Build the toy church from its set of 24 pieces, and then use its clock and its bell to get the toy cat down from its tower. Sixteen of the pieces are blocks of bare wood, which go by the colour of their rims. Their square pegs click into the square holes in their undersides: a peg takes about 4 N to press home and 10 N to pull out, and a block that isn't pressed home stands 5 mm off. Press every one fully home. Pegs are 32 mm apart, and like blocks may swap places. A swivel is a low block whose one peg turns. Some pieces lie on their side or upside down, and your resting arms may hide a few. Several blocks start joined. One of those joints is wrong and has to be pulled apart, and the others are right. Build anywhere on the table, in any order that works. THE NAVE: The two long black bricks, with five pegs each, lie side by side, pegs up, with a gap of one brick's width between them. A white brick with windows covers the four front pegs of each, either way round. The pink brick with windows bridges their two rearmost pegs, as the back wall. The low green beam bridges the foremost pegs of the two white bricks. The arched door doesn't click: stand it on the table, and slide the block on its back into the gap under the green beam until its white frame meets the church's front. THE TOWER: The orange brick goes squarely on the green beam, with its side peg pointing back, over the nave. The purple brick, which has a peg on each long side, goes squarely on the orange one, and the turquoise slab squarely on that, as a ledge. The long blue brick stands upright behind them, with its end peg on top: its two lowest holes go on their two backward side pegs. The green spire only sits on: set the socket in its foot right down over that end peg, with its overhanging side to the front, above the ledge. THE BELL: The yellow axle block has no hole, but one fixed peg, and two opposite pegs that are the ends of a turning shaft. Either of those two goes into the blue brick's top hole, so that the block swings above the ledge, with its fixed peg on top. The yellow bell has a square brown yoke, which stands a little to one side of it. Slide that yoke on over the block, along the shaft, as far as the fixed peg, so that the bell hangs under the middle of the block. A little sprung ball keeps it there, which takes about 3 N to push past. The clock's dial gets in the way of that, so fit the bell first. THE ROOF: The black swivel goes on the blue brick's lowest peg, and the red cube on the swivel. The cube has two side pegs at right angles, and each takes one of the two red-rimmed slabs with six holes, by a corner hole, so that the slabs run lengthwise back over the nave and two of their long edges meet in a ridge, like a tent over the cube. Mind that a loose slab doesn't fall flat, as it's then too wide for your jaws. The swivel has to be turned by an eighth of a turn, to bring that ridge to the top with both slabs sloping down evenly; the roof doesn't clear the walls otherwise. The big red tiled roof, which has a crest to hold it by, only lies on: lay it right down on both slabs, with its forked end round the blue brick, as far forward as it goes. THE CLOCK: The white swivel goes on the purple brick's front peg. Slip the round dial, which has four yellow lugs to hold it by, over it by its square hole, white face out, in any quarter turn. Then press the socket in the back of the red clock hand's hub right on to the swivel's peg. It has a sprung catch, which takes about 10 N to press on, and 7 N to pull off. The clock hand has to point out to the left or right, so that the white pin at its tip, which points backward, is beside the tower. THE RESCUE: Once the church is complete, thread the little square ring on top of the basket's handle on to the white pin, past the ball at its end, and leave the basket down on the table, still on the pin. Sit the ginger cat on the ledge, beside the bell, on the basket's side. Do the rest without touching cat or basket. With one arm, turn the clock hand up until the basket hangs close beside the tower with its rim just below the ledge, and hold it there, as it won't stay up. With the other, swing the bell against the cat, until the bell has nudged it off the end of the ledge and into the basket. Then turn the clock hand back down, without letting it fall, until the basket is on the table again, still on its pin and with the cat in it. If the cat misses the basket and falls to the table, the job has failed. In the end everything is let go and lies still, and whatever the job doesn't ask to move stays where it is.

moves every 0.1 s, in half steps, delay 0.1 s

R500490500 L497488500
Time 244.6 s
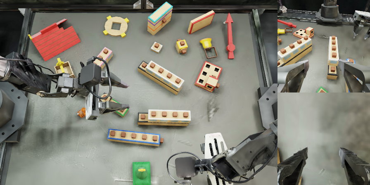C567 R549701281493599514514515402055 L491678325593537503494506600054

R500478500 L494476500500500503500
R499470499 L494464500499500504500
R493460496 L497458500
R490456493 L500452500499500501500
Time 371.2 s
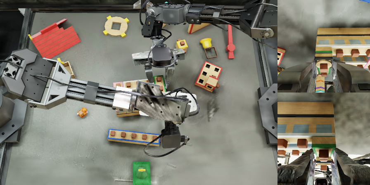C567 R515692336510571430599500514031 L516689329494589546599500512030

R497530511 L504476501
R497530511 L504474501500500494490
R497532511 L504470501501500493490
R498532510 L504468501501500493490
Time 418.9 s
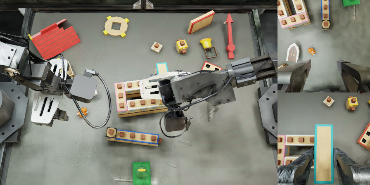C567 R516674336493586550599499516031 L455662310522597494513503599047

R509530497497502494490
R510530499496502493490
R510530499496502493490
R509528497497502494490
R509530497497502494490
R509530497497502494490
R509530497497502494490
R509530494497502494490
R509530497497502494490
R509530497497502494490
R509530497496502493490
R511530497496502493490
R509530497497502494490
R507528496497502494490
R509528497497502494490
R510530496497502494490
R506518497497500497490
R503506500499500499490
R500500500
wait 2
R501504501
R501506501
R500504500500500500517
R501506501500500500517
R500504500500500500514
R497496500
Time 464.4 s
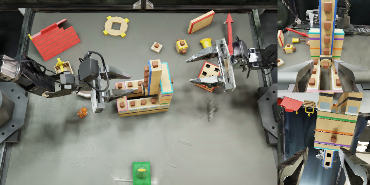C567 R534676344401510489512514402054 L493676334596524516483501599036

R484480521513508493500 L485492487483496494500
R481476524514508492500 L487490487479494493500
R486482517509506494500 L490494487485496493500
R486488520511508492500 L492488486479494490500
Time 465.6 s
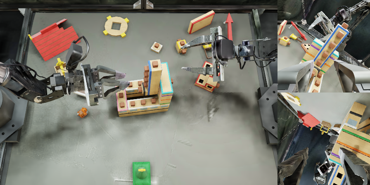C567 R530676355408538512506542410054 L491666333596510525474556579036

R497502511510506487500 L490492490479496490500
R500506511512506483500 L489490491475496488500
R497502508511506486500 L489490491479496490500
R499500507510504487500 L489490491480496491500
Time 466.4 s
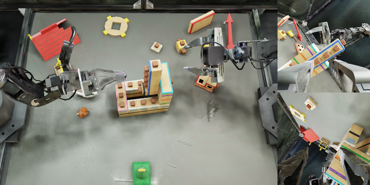C567 R532680357419554523511552415054 L489661334595504531478580556036

R497494503504502493500 L493494490487500493500
R500496503506502492500 L493494493487498493500
R500496503506502492500 L494494494487498493500
R500496503503502492500 L496494493487500493500
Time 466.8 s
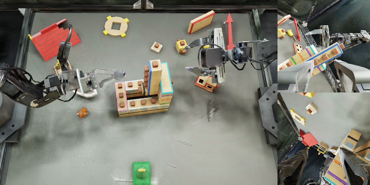C567 R533681357423558525513554417054 L489660334594502534481585549036

R500496500503502492500 L496492493487500493500
R500496500504502493500 L497488491490498493500
R500494500504502493500 L499490493490498493500
R500496500503502492500 L500490494490498493500
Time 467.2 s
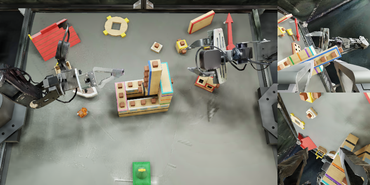C567 R535682358427562528516555418054 L488658335593501536483590541036

R499496499503502492500 L500486494489498491500
R499494499504500493500 L501486493489500491500
R497494500 L502490490494502494500
R493490501 L502494490
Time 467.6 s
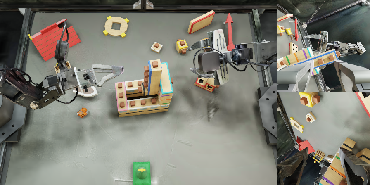C567 R537683357431566530519556419054 L488657336592499538487593534036

R490490501 L502496490
R490490501 L500496492
R492490500 L500498492
R490492498 L500498492
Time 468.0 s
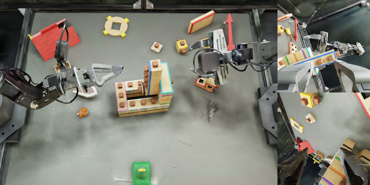C567 R537683357431566530519556420054 L488656336592499538487593533036

R492492500 L500498492
R497496500 L501498493
L499500496
hold
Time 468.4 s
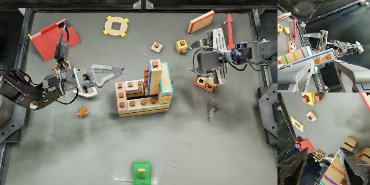C567 R536682357431566530519556420054 L488656335593499537488593534036

hold
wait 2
R511504497503500489500 L501492504490494493500
R520506495506502480500 L504478510479490484500
R518504493504502482500 L506480509478492486500
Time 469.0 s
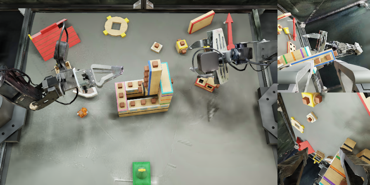C567 R537682357433568531521557420054 L488655335592497539490595531036

R521502493504500482500 L508478511476490484500
R527504490504500479500 L510474516473488481500
R524504490503500480500 L508474511478490483500
R526502489503500480500 L508476511479490484500
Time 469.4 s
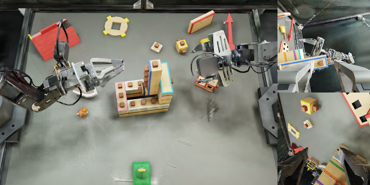C567 R541683356442575533528556422054 L489651337589494545498599517036

R527502488503500480500 L507476513475490483500
R528502489503500480500 L508476511475490483500
R530502488502498479500 L506476511476490481500
R530500485502498479500 L504476510476490481500
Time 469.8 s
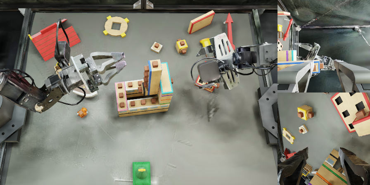C567 R546684353452581534536554423054 L490647339586493551507600504036

R531498483500498480500 L504478510476490481500
R520498489502498487500 L504486507483494488500
R521500490500498486500 L504486507485494487500
R523498489502498484500 L504484507482494487500
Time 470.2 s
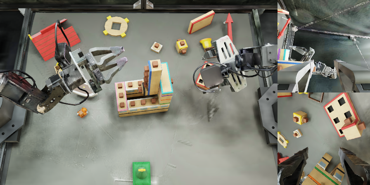C567 R550683351460585534542550424054 L490644340583491556516598493036

R528498486500496480500 L504482510479492484500
R521498488500496486500 L503486506482494487500
R524498488500498486500 L503484506482494484500
R524496485499496484500 L503484506480492483500
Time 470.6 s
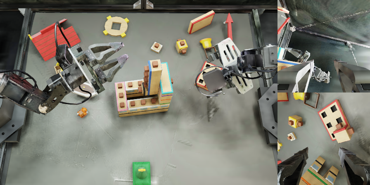C567 R555683348468589533548545425054 L490642341580491560523596483036

R528496483499494482500 L503482506478492483500
R521496488499496484500 L503488506483494488500
R523496489500494483500 L503488506480494486500
R526496486500492480500 L501482507475492480500
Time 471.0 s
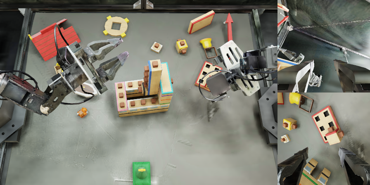C567 R559682346476592532555540426054 L490640343576491564532591474036

R524496485499492482500 L501484507476492481500
R523498483497490477500 L501482507473490478500
R521496485497486475500 L499482507469490474500
R519500485498484472500 L497482506465488473500
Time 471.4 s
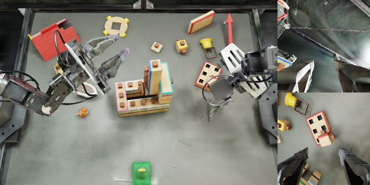C567 R563681343485594530563532430054 L490637344572492569544582463036

R511502489498482472500 L497486506465488473500
R501504493499480473500 L496484504464488471500
R494508497497478475500 L496484504464486471500
R484512501496478476500 L497486503464486471500
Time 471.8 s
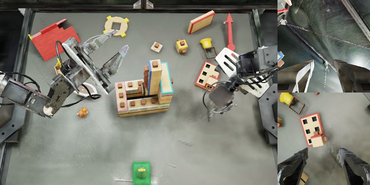C567 R564682341497596527576520438054 L489635345565496576559565452036

R479516504495478477500 L497488500464488471500
R486510505497488486500 L500492500476492481500
R487514507497488486500 L499494499478492483500
R486518508497484483500 L497494497473490478500
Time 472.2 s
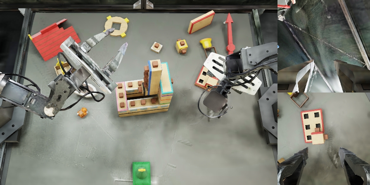C567 R560683340504597525585510448054 L488633345560502580570547447036

R487514510497486486500 L499494496478492480500
R494520511497492489500 L500496497480494483500
R497526511499496493500 L500498497479494484500
R498530513497496494500 L500498494479492484500
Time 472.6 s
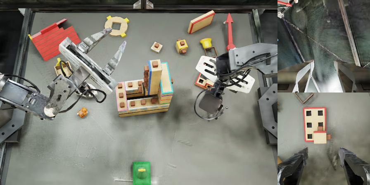C567 R558686341509597524589503455054 L487633345556506582577534445036

R503528511497496494500 L500496494482494484500
R507526513 L500496494480494483500
R511526511 L500498494478492483500
R514528509 L500498492476492481500
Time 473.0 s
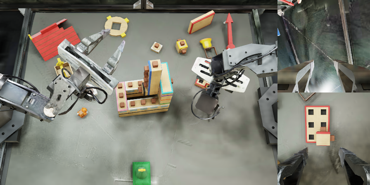C567 R556690342509597523590502457054 L486633345553510584581521446036

R517522509 L500498492483494486500
R515516507 L499500490478492483500
R515510507 L497500489469488477500
R514508506 L499500490476492481500
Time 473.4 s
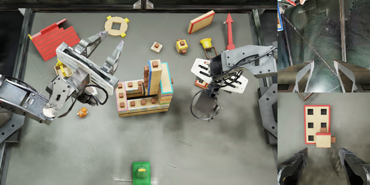C567 R556692343509597523590502457054 L485633344550516585585507448036

R516508504 L500502489479492484500
R516508504 L500500489478492483500
R510506504 L499500487475490480500
R506504503 L500502492482494487500
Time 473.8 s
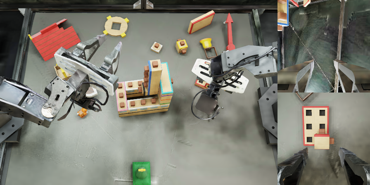C567 R558693343510597523590501457054 L484633342548522585588493453036

R504502501 L502500490485494487500
L502500490483494486500
L502502487480492486500
L500500486480492486500
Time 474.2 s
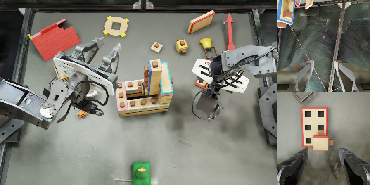C567 R558694343511597523590500457054 L483634341546527585589484457036

L502500487486494489500
L503500489486494489500
L503502489485494487500
L502502487482494487500
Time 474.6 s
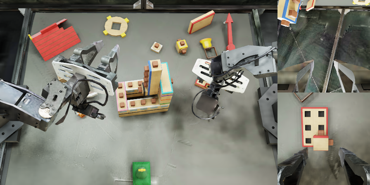C567 R558694343511597523590500457054 L482634339544531584589476462036

L503502486482494487500
L503500486482494487500
L502500490486494489500
L504498493492496491500
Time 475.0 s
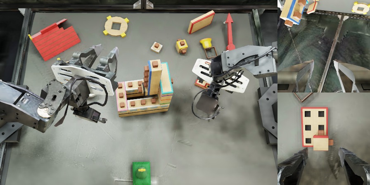C567 R558694343511597523590500457054 L482635337543536583589469468036

L506498494496498493500
L507498496497500494500
L507498496497500494500
L506498497
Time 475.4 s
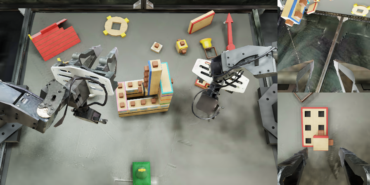C567 R558694343511597523590500457054 L482635337542537583589467469036

L504496496
L504500496
hold
hold
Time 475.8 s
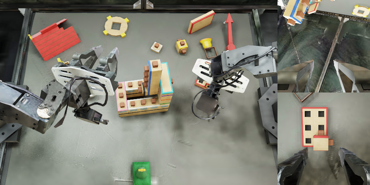C567 R558694343511597523590500457054 L482634337543537582589465469036

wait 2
R503508503
R504516504
R504522504
R504522504
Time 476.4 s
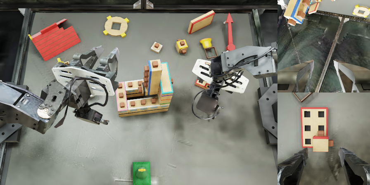C567 R558695344511597523590500457054 L482634337543537582588465469036

R504520504
R504516504
R504514504
R506514503
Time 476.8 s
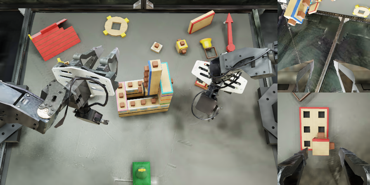C567 R558698345511597523590500457054 L482634337543537582588465469036

R506514503
R504512501
R504512501
R504512501
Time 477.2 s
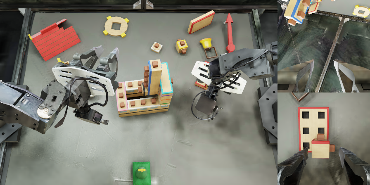C567 R559700345511597523590500457054 L482634337543537582588465469036

R503512503
R504514504
R506510503
R504510501
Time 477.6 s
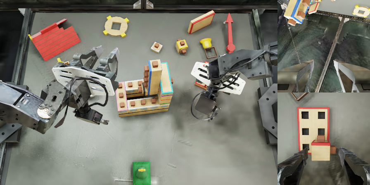C567 R559702346511597523590500457054 L482634337543537582588465469036

R506510500
R504512501
R506514503
R504510501
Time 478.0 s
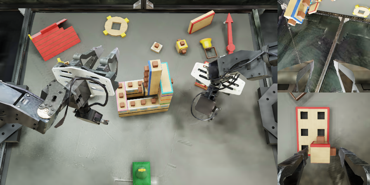C567 R559703346511597523590500457054 L482634337543537582588465469036

R504506501
hold
R503502500
R504502499
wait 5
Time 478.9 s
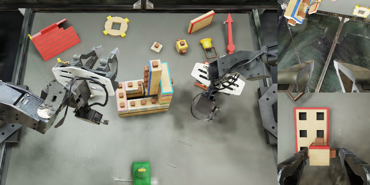C567 R560704346511597523590500457054 L482634337543537582588465469036

hold
R500500500501500501460
R497500500501500501460
R499500499500500500460
R500500500501498499460
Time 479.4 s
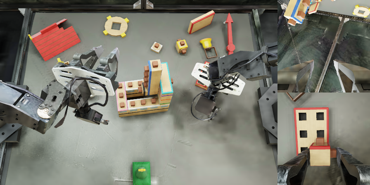C567 R560704346511597523590500456042 L482634337543537582588465469036

R500500500500500500460
hold
hold
hold
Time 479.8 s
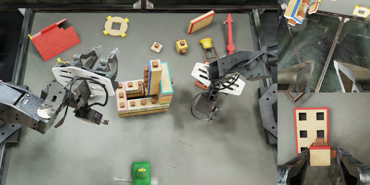C567 R560704346511597523590500456042 L482634337543537582588465469036

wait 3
R494488500501500501490 L500500503
R489478503501500504490
R484474501 L501500504
R480466503501498507490 L500502506
R482460501501498507490 L500502506
R484458501500498506490 L499502507
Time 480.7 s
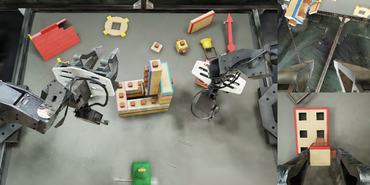C567 R559701347510597524590501456042 L483634337544537582588465469036

R486460500 L497502508
R486460500 L497502508
R489460500 L496502510
R489458500 L496502510
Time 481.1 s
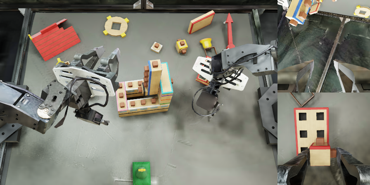C567 R559695347510597523590501456042 L483634336544537582588464469036

R487456501 L497502511
R489460500 L496502510
R497464503503502503490 L497502506
R504466507501506501490 L497500503
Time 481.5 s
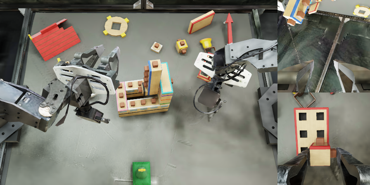C567 R559690347510597523590501456042 L483635338543537582588465469036

R508466509501508501490 L499500504
R511466511501510501490
R515468513501512501490
R514466514501514501490 L501500501
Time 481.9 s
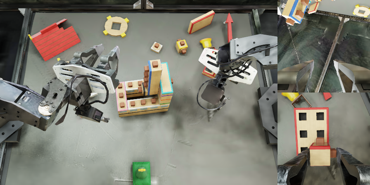C567 R562686348513596524588500452042 L482635338543537582588465469036

R511472511500510500490
R510470510501510501490
R515470510503512500490 L500500503499500499500
R517470509501512501490
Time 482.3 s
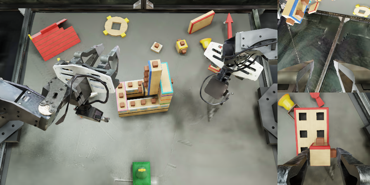C567 R566682349516596523585498447042 L482635338543537582588465469036

R518470510501512499490
R518470510500514500490 L500502500
R518470510500514500490 L500502500
R518470510501514501490 L499502501
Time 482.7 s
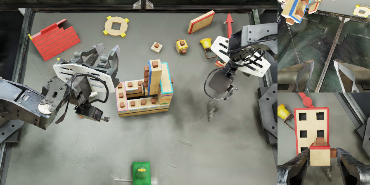C567 R571678350520595522581497441042 L482635339544537582588464469036

R513476507501510501490
R510472504501514504490
R510468504501520507490 L500500503
R510464504498524510490 L501500504
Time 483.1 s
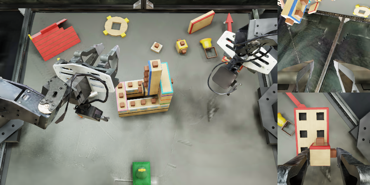C567 R574675351522595521576497435042 L482635339544537582588464469036

R507468504498522510490 L500502506
R491468503498524516490
R477470500498526524490
R476474498498522521490
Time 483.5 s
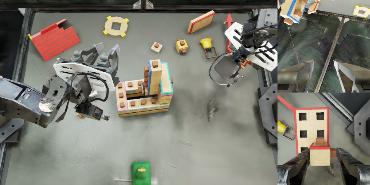C567 R576670351519597516566500424042 L482635339543537582588464469036

R472478500498518521490
R463478500498518524490
R459478501498518527490
R469482502500512520490
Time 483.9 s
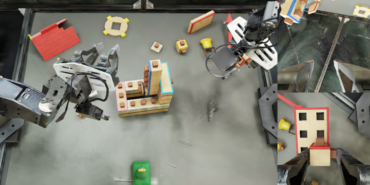C567 R572668350509599513556506417042 L482635339544537582588464469036

R469480502498514521490
R465476501497516523490
R460474502497518525490
R466478502497514520490
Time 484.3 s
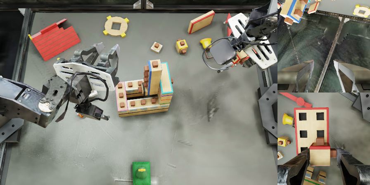C567 R568666349499599511548510413042 L482635339544537582588464469036

R466474502498514521490
R466472502498516521490
R462468504497518523490
R466472505498516521490
